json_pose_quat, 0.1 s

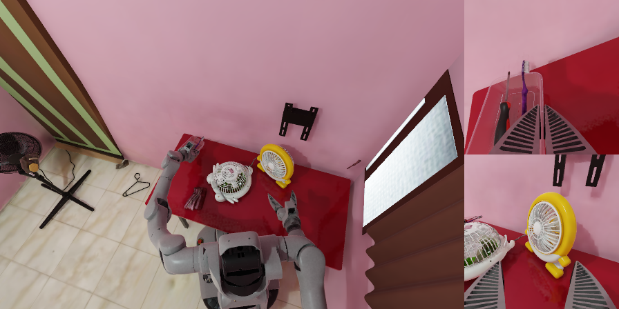R 349 -264 175, 92 0 -40, 1 -100 3, 119. L 777 197 49, 60 -33 -72, -66 -72 -23, 6. Camera -181 22 1410, 55 -4 -83, -11 -99 -3
{"right": {"position": [0.349, -0.264, 0.175], "rotation": [0.008, 0.836, 0.014, 0.549], "gripper": 0.119}, "left": {"position": [0.777, 0.197, 0.049], "rotation": [0.031, 0.849, -0.376, 0.370], "gripper": 0.006}}

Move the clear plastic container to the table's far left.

{"left": {"position": [0.777, 0.197, 0.045], "rotation": [0.031, 0.849, -0.375, 0.370], "gripper": 0.000}}
